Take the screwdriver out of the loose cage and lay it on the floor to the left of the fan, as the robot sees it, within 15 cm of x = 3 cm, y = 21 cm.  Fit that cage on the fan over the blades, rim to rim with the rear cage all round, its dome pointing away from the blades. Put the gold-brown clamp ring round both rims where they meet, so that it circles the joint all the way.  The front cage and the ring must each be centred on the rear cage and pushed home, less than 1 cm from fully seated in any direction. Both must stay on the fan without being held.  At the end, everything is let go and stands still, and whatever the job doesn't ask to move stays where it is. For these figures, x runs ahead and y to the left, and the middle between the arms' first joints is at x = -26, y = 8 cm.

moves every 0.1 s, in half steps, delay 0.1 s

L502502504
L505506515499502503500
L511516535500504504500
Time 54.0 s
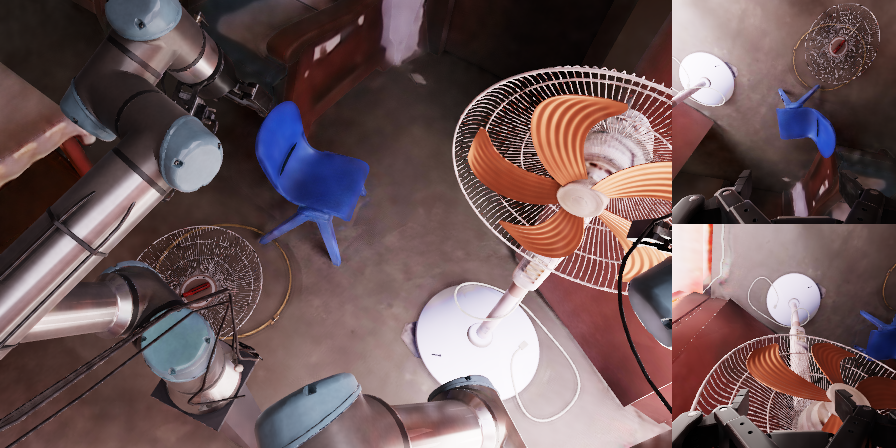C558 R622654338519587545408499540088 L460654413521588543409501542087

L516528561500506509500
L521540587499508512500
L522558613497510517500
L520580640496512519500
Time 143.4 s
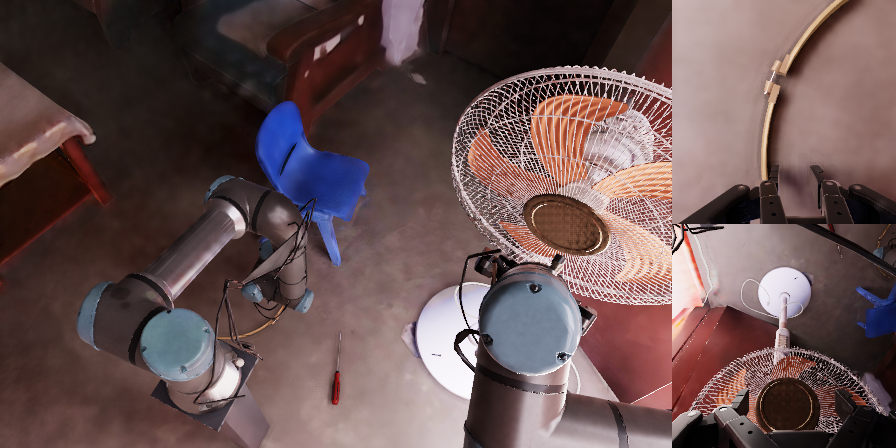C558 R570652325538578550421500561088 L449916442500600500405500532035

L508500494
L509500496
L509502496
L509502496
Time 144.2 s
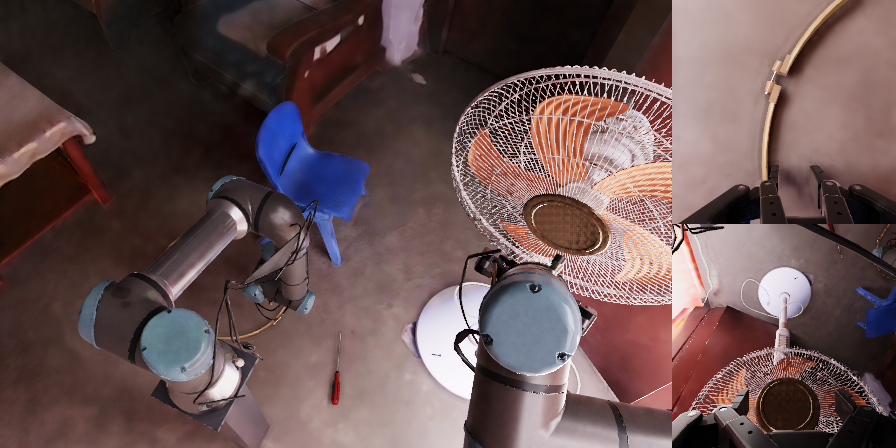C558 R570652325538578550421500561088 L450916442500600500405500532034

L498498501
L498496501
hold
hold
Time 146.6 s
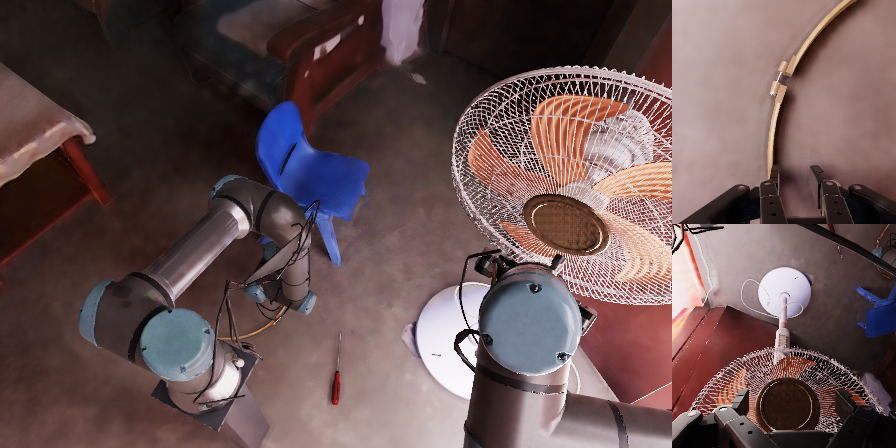C558 R570652325538578550421500561088 L452915441500600499405500532034

L507498497
L507498497
L508500499
L510500498
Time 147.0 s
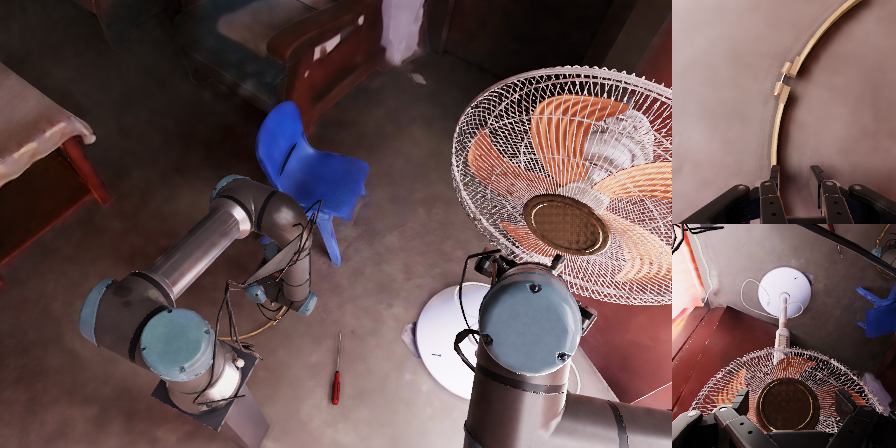C558 R570652325538578550421500561088 L453915441500600499405500532034

L510500498
L510500498
L510500498
L507500497
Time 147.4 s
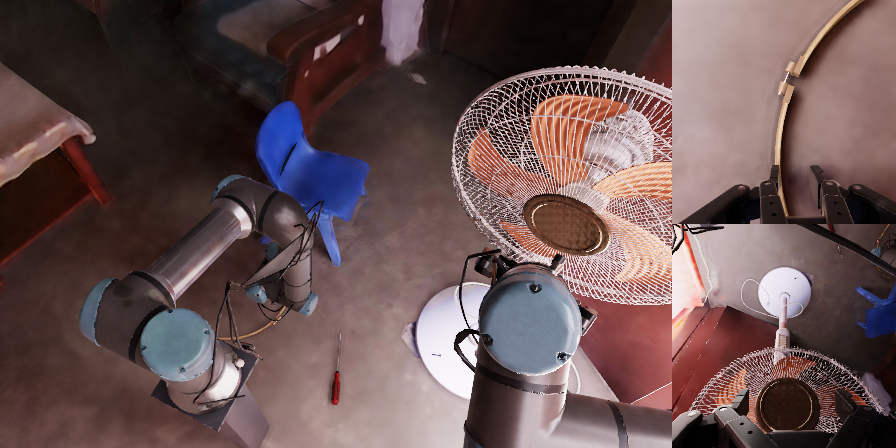C558 R570652325538578550421500561088 L454915441500600499405500532034

L507500497
L507500497
L508500499
L510500498
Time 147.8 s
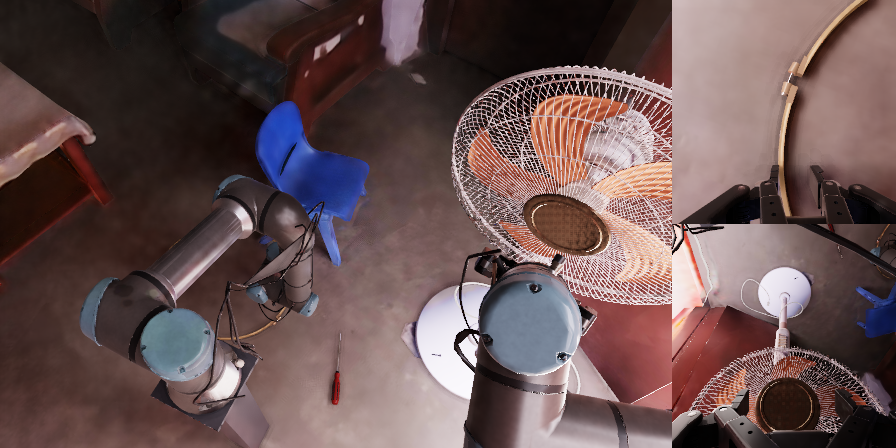C558 R570652325538578550421500561088 L455915440500600499405500532034

L510500498
L510500498
L509500496
L507500497
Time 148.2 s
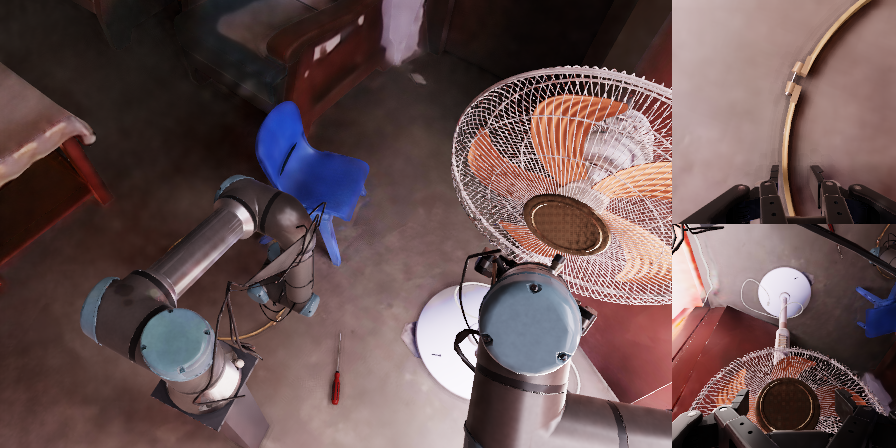C558 R570652325538578550421500561088 L456915440500600499405500532034

L507500497
L508500499
L508500499
L510500498
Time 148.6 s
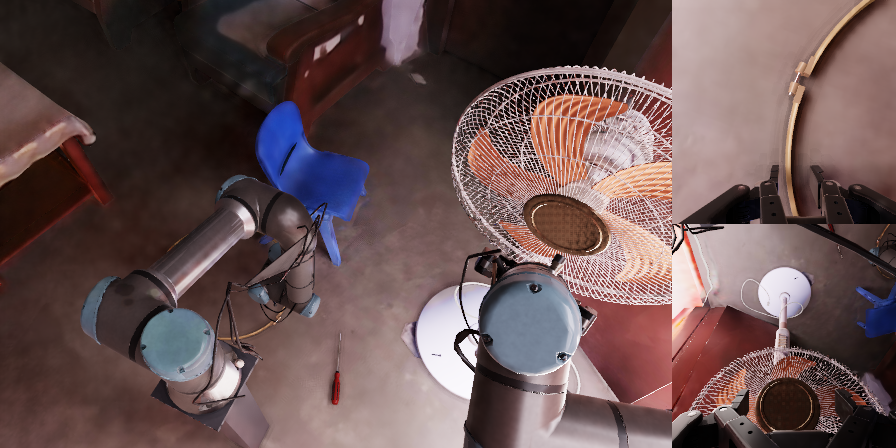C558 R570652325538578550421500561088 L457915440500600499405500532034

L510500498
L509500496
L509500496
L507500497
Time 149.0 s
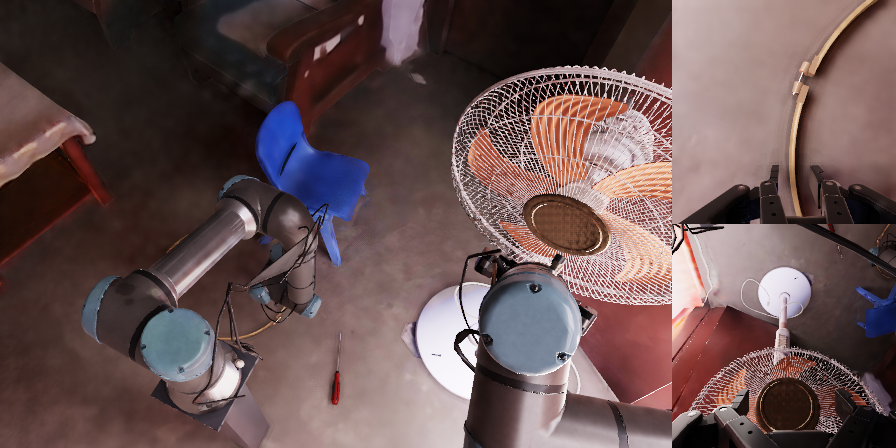C558 R570652325538578550421500561088 L458915439500600499405500532034

L507500497
L508500499
L508500499
L510500498
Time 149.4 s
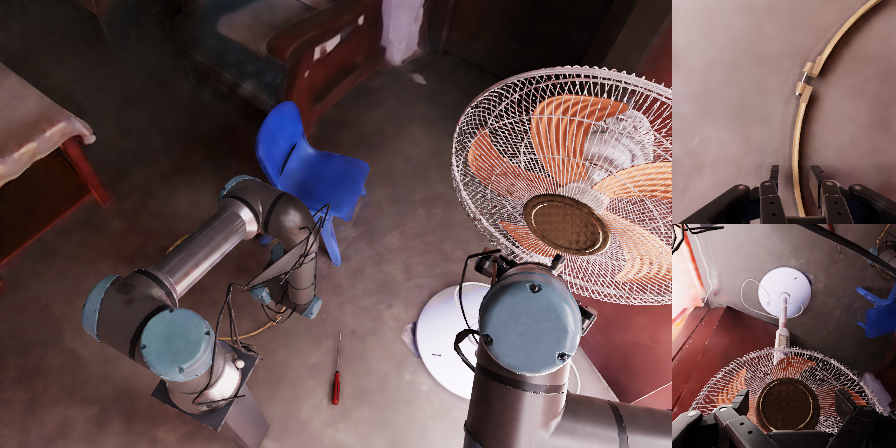C558 R570652325538578550421500561088 L458915439500600499405500532034

L510500498
L510500498
L509500496
L509500496
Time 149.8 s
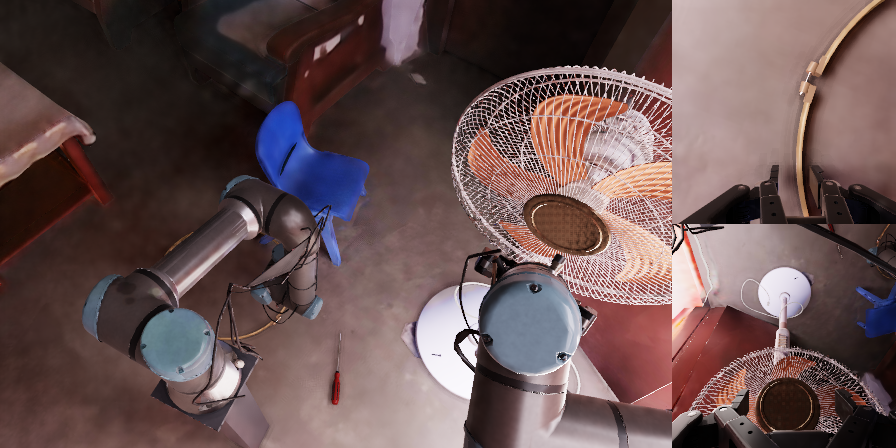C558 R570652325538578550421500561088 L459915439500600499405500532034

L507500497
L507500497
L508500499
L510500498
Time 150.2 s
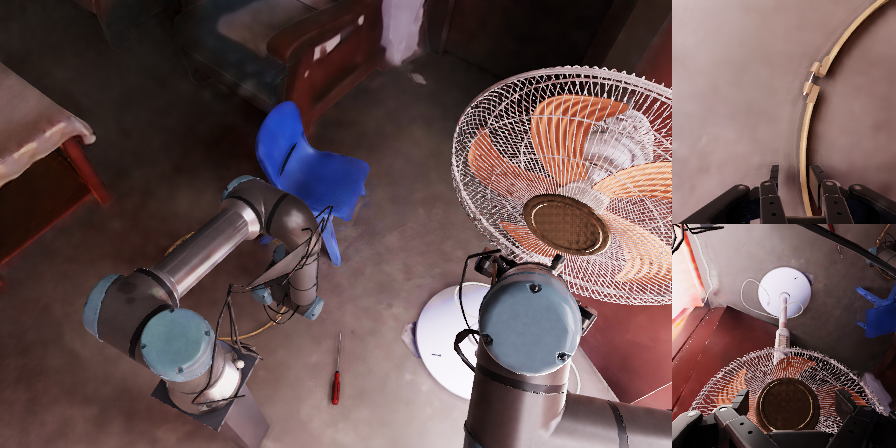C558 R570652325538578550421500561088 L460915438500600499405500532034

L510500498
L510500498
L509500496
L507500497
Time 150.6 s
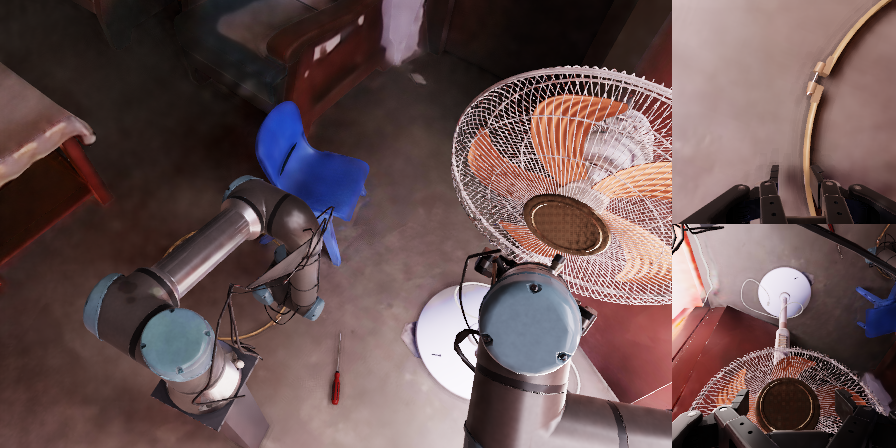C558 R570652325538578550421500561088 L461915438500600499405500532035

L507500497
L508502499
L510502498
L510502498
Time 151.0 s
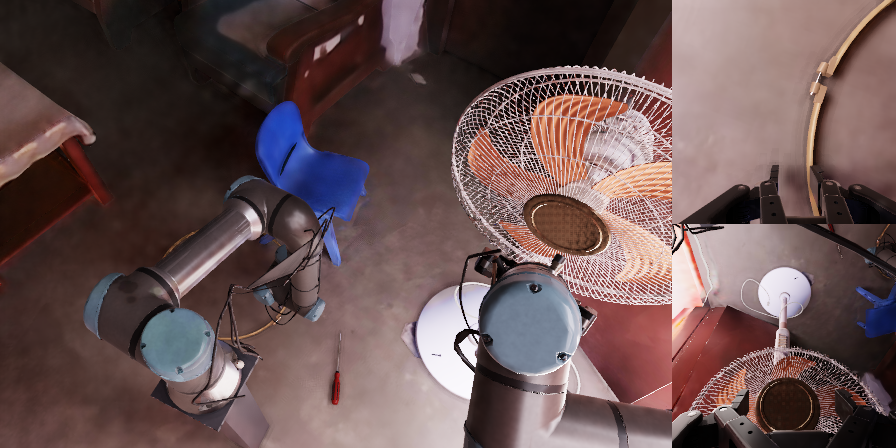C558 R570652325538578550421500561088 L462915438500600499405500532035

L509502496
L509502496
L507502497
L507502497
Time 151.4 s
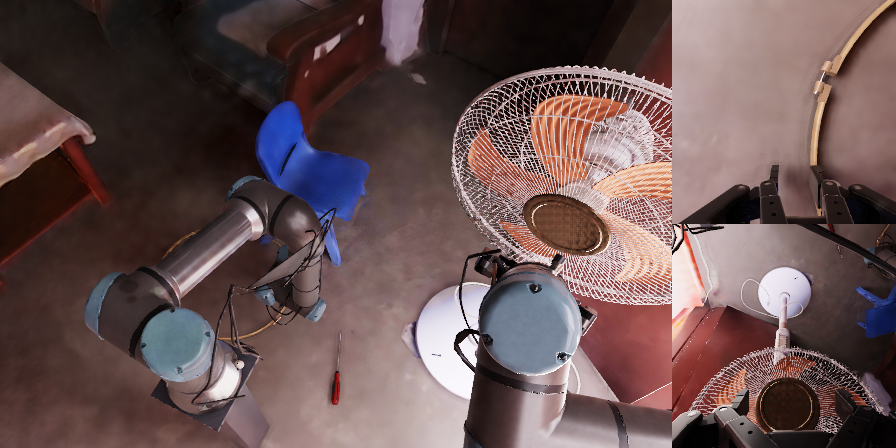C558 R570652325538578550421500561088 L463915438500600500405500532035

L507502495
L507502495
L508502494
L508502494
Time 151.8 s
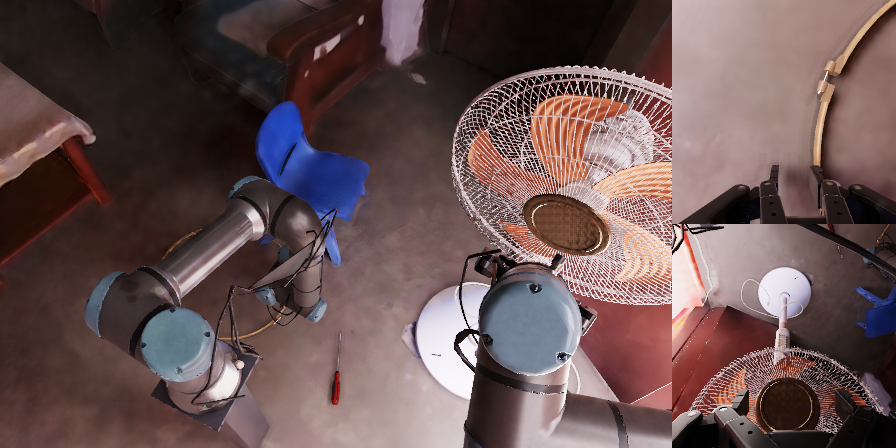C558 R570652325538578550421500561088 L464915438500600500405500532035

L508502494
L507502495
L507502495
L507502495
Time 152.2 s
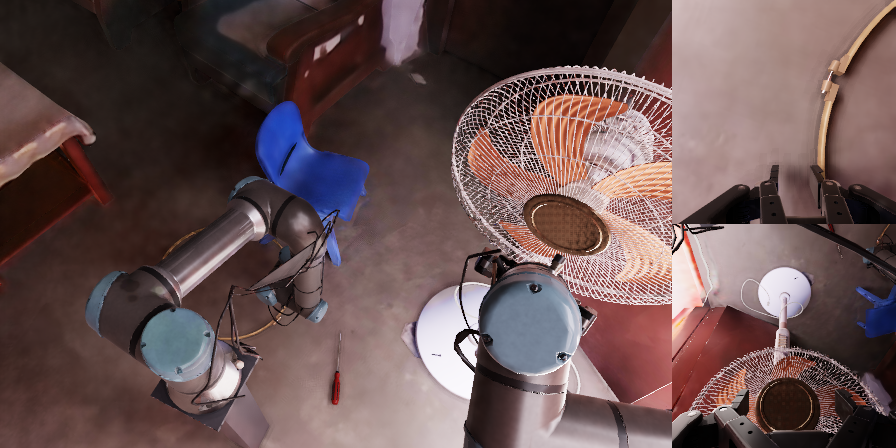C558 R570652325538578550421500561088 L465915437500600500405500532035

L507502495
L507502495
L507502495
L508502494
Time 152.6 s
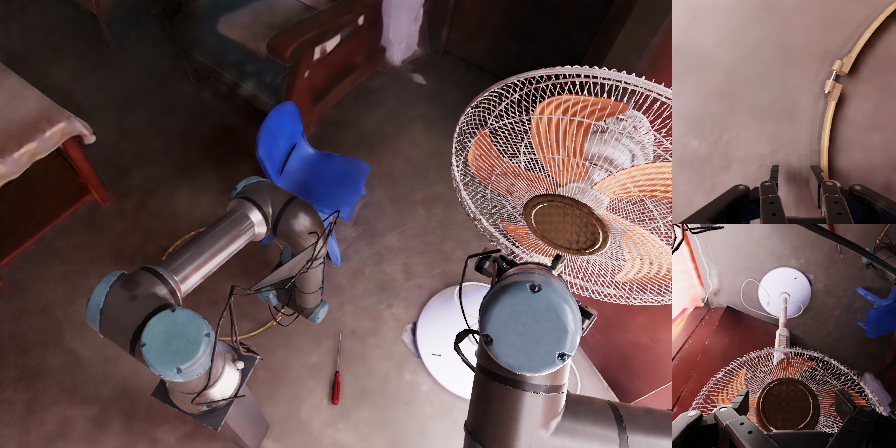C558 R570652325538578550421500561088 L466915437500600500405500532035

L508502494
L508502494
L507502495
L507502495
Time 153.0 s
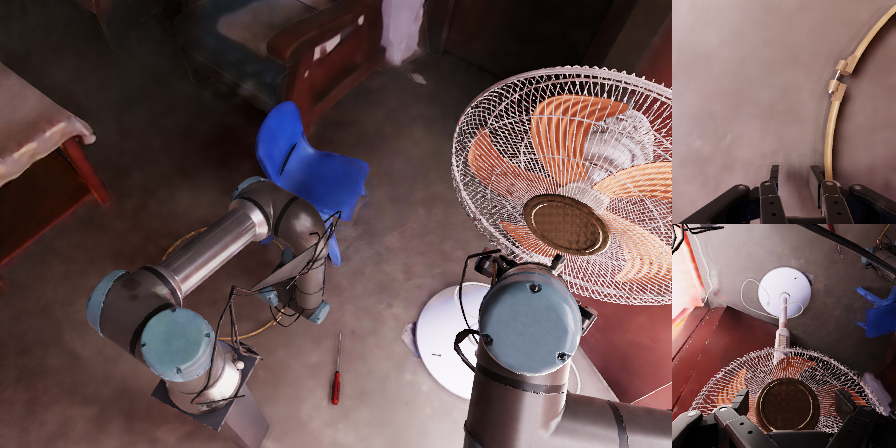C558 R570652325538578550421500561088 L467915437500600500405500532035

L506502493
L506502493
L506502493
L507502495
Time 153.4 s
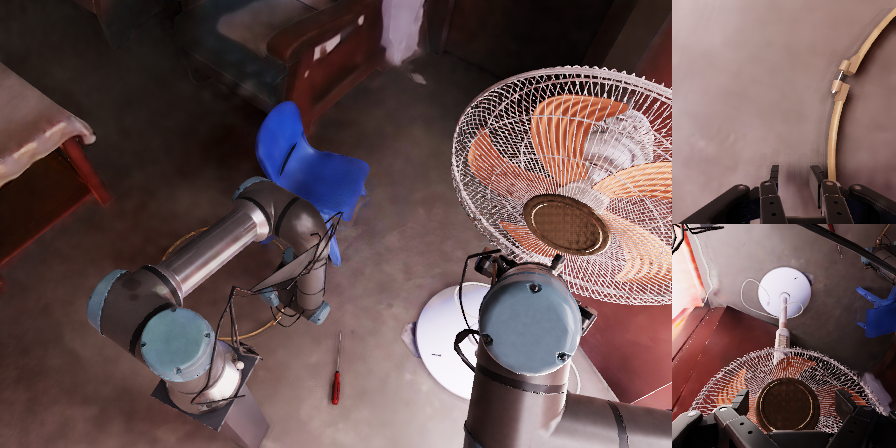C558 R570652325538578550421500561088 L468915436500600500405500532035

L508502494
L508502494
L508502494
L507502495
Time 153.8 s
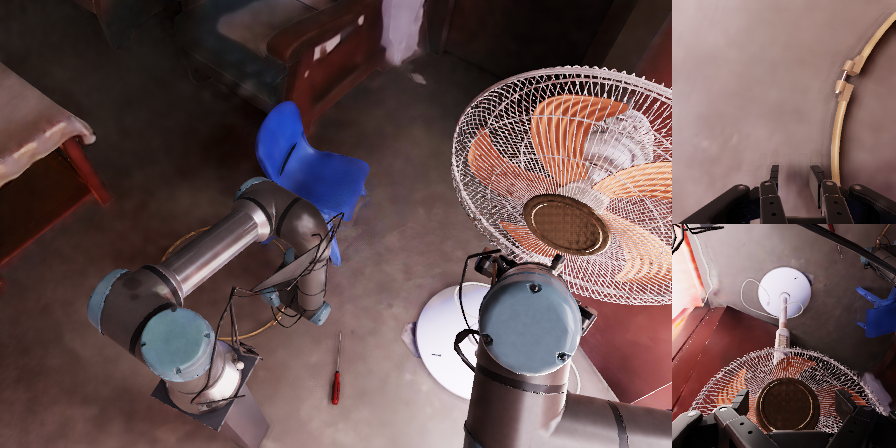C558 R570652325538578550421500561088 L469915436500600500405500532035

L507502495
L507502495
L507502495
L507502495
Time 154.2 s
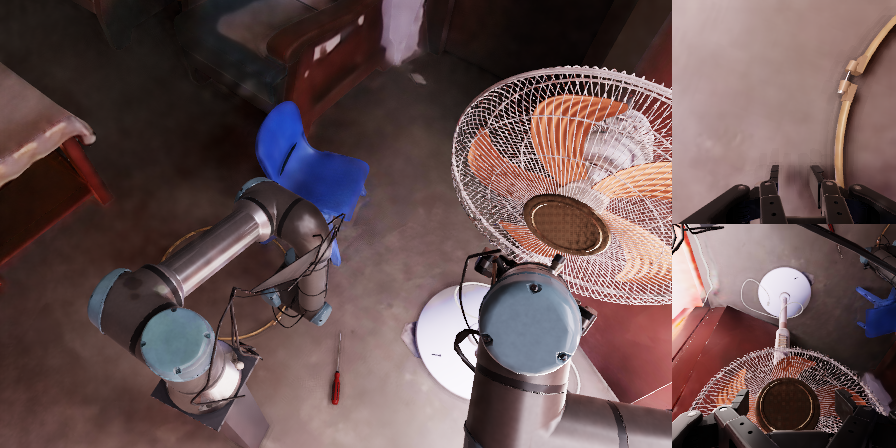C558 R570652325538578550421500561088 L470915436500600500405500532035

L508502494
L508502494
L508502494
L507502495
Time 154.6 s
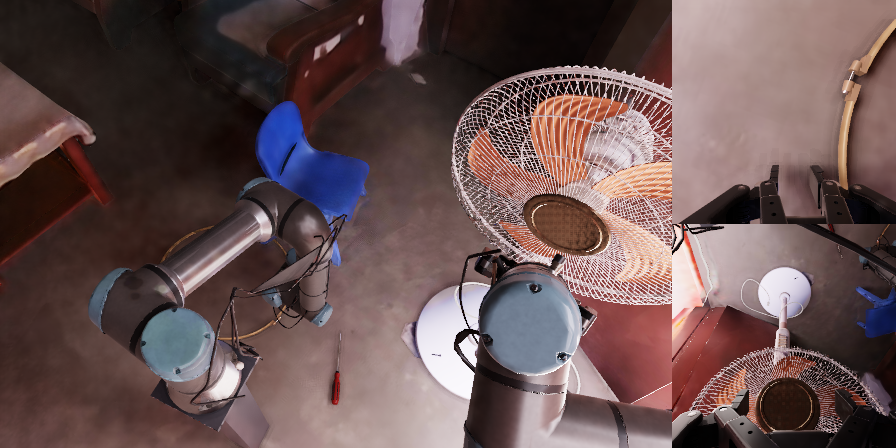C558 R570652325538578550421500561088 L471915435500600500405500532035

L507502495
L507502495
L507502495
L507502495
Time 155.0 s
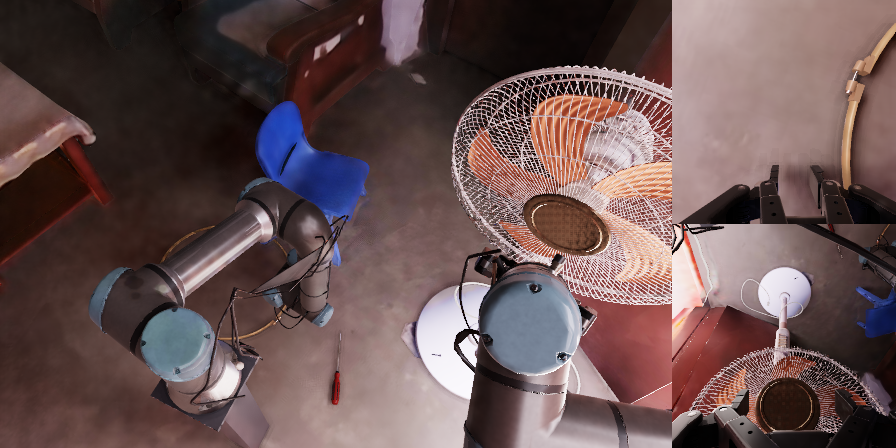C558 R570652325538578550421500561088 L472915435500600500405500532035

L507502495
L507502495
L508502494
L508502494
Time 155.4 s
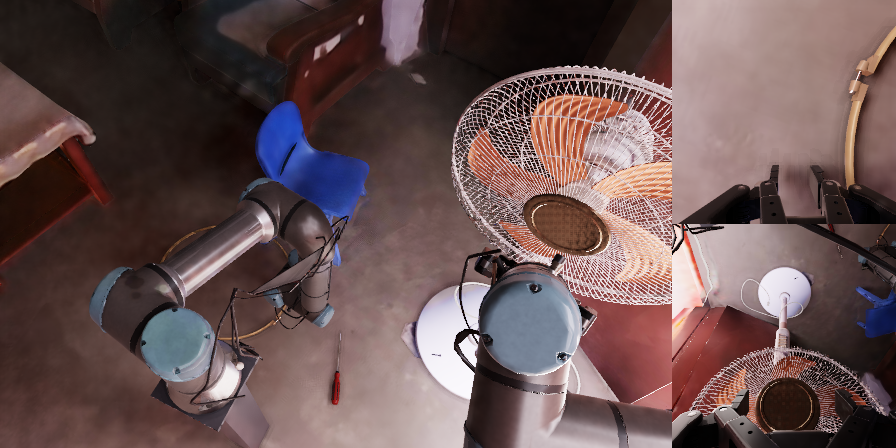C558 R570652325538578550421500561088 L473915435500600500405500532035

L508502494
L507502495
L507502495
L507502495
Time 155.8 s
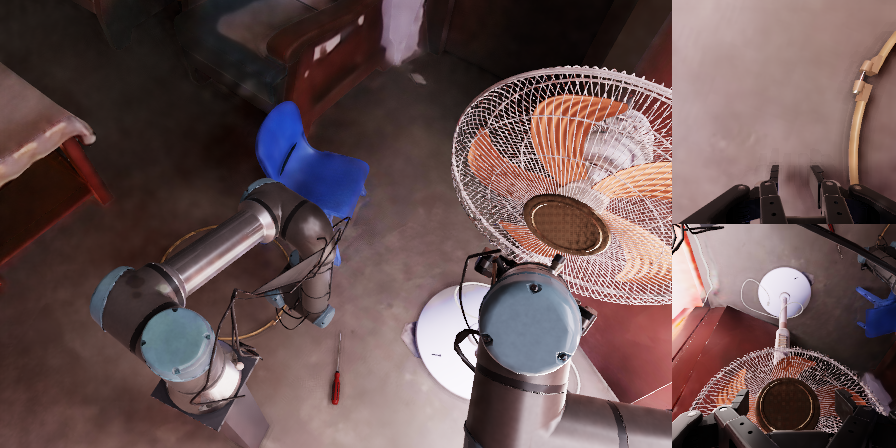C558 R570652325538578550421500561088 L474915434500600500405500532035

L507502495
L507502495
L507502495
L507502495
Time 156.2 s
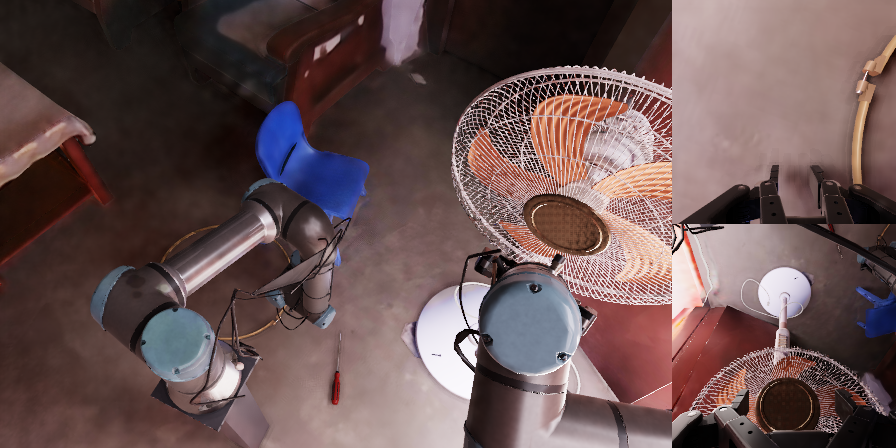C558 R570652325538578550421500561088 L474915434500600500405500532035

L507502495
L508502494
L508502494
L508502494
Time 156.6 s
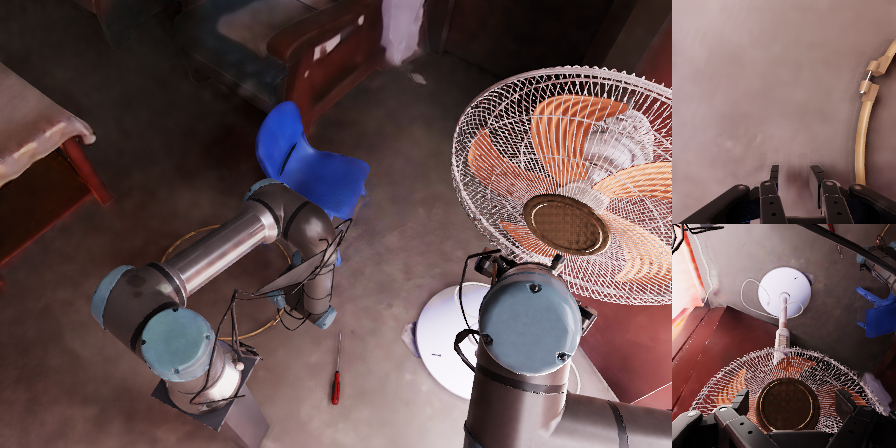C558 R570652325538578550421500561088 L475915434500600500405500532035

L507502495
L507502495
L507502495
L507502495
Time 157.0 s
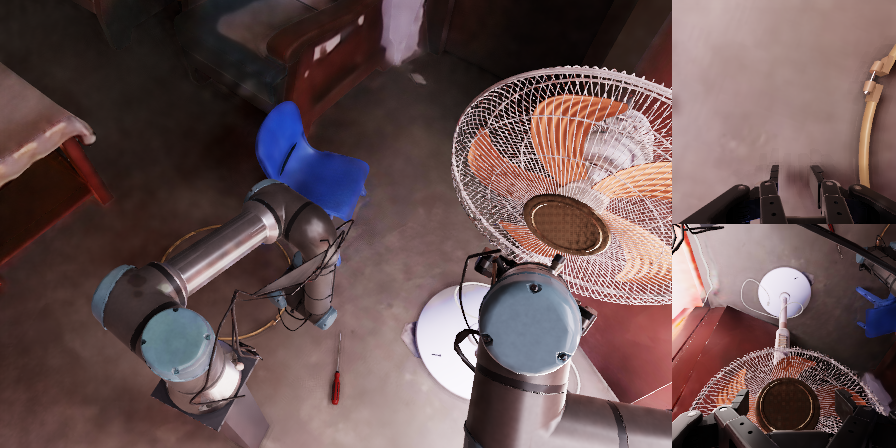C558 R570652325538578550421500561088 L476915433500600500405500532035

L507502495
L507502495
L507502495
L508502494
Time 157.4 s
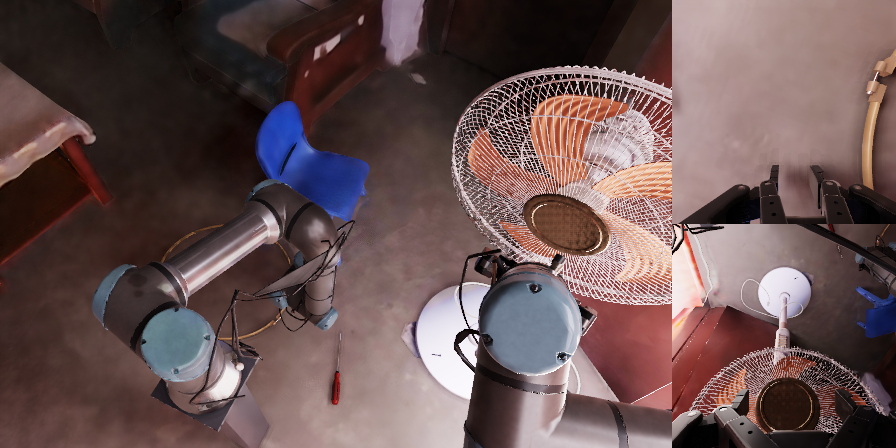C558 R570652325538578550421500561088 L477915433500600500405500532035

L508502494
L509502496
L507502497
L507502497
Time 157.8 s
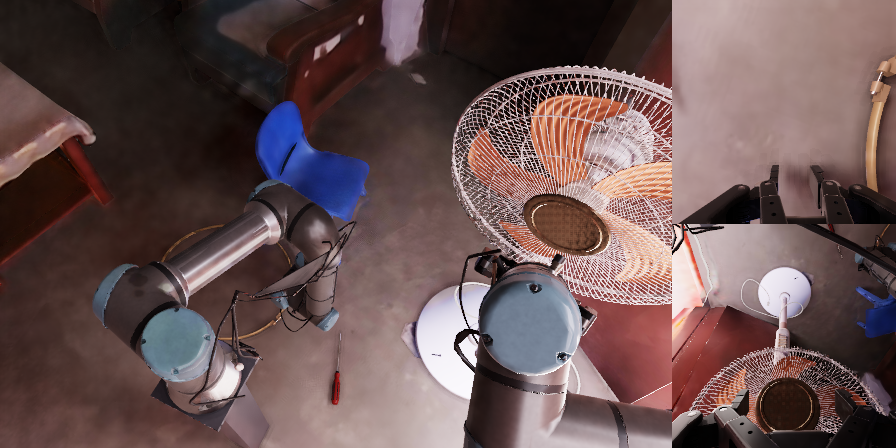C558 R570652325538578550421500561088 L478915433500600500405500532035

L507502497
L507502495
L507502495
L508502494
